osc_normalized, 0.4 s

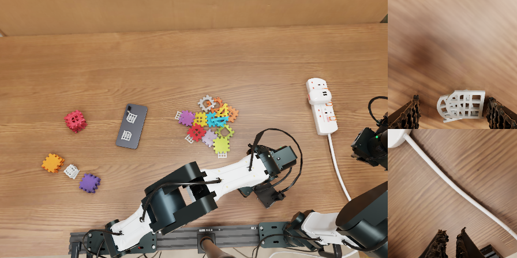R 202 -427 144, -1 1 -100, -67 -75 0, 6. L 163 -136 18, 0 -1 -100, -61 79 -1, 53. Camera 33 32 908, 33 0 -94, -4 -100 -1

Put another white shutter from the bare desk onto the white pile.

[0.000, 0.000, 0.000, 0.000, 0.000, 0.000, 0.89, -0.002, -0.002, -0.001, 0.000, 0.000, 0.000, -0.25]
